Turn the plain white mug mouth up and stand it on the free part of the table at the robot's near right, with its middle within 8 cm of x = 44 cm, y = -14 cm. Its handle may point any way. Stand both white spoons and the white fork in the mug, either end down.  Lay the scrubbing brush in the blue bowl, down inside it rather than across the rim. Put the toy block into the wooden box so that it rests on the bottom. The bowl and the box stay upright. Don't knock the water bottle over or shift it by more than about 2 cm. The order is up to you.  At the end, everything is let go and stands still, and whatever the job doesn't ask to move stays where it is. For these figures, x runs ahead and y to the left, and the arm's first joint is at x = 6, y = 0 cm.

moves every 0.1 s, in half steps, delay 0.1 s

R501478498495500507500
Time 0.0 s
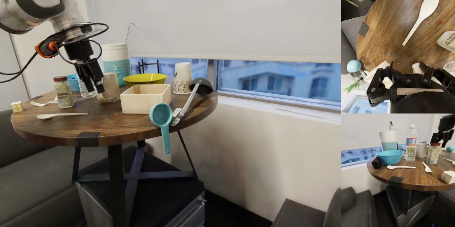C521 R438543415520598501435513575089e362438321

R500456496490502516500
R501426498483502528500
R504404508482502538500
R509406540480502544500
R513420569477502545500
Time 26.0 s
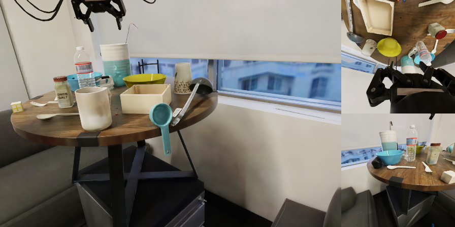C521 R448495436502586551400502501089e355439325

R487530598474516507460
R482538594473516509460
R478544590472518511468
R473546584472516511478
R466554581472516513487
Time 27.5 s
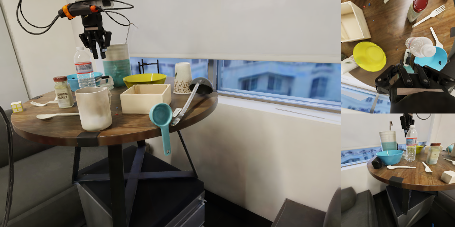C521 R427519468503600501405502532034e388446352

R486532533488506510500
R487530529488506508500
R488528527490506509500
R488528526488504508500
R489528524488504508500
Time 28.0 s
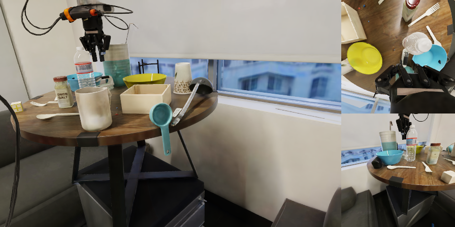C521 R424522471500600496406501535034e392450358

R492526523491504507500
R495524519493504506500
R499522515493502506500
R500520511494502504500
R501518509494500504500
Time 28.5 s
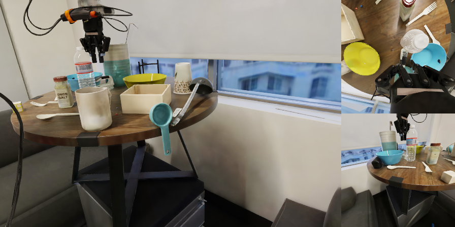C521 R422523473499600494407501536034e393452361

R501518509494500504500
R498516510494500504500
R501512509
R500506506
hold
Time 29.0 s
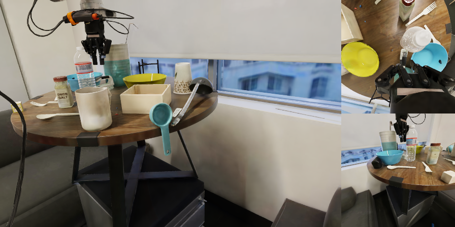C521 R422526474497600491407500536034e395454363

R500496500
R499494497
R500496496
R500498496
R500500496
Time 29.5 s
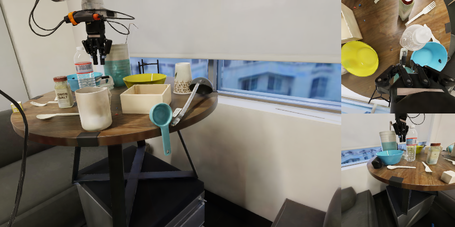C521 R422525475496600491407500536034e395455364

R500500496
R500500496
R500500496
R500500496
R500500496
R500500496
R500500496
R500500496
R500500496
R500500496
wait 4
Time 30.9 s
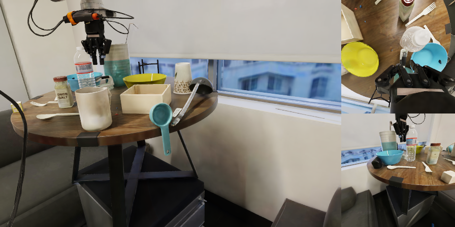C521 R422525474497600491407500536034e395454364

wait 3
R500520496502510501500
R498538489502518501500
R496554488502518501500
R493558489504514501500
R490552492503510503500
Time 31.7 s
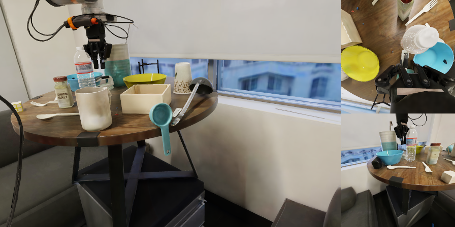C521 R423531472497600491409502542034e395454363

R489538496503508503500
R489528500503506503500
R490520503503504503500
R492518505
R493514506
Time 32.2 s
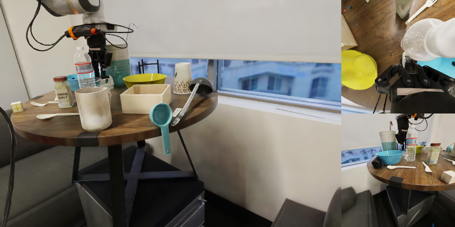C521 R423538471497599490411502545034e395453362

R493516508
R494520511
R496524511
R496522511
R495514513
